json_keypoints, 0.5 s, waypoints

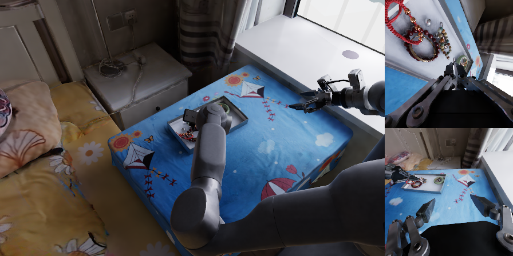R 416 -202 179, 81 15 -57, 18 -98 0, 88. L 617 51 72, 53 -44 -72, 42 -60 68, 7. Camera 48 581 904, 52 -41 -75, -62 -78 0
{"right": {"points": [318.7, -219.9, 247.3, 406.3, -149.1, 179.2, 425.3, -255.6, 178.8]}, "left": {"points": [552.9, 103.5, 158.7, 622.6, 42.9, 80.9, 611.1, 59.2, 62.6]}}

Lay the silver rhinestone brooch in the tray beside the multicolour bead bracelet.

{"left": {"points": [537.9, 86.4, 131.1, 608.7, 23.6, 56.7, 600.7, 34.8, 42.2]}}
